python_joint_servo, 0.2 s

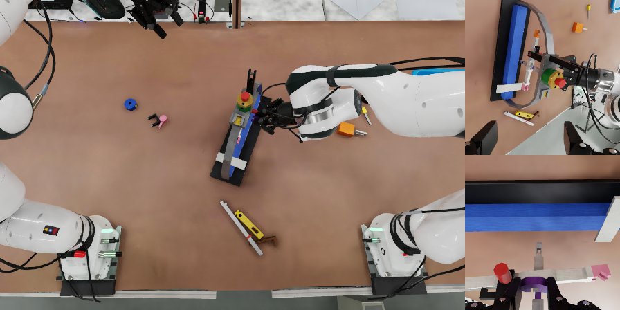R joints 32 9 22 -132 114 171 52, 380 -59 181, 26 65 -71, -94 35 -1, 29. L joints -12 17 -3 -81 -42 81 -3, 514 199 454, -41 -59 -70, -5 -75 66, 70. Camera -88 36 1046, 36 0 -93, -1 -100 0
right.servo_j([0.556, 0.151, 0.376, -2.311, 1.988, 2.984, 0.912])
right.gripper.move(0.029)
left.servo_j([-0.215, 0.304, -0.055, -1.409, -0.727, 1.422, -0.048])
left.gripper.move(0.070)

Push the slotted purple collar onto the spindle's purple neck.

right.servo_j([0.556, 0.160, 0.380, -2.303, 1.987, 2.986, 0.915])
right.gripper.move(0.000)
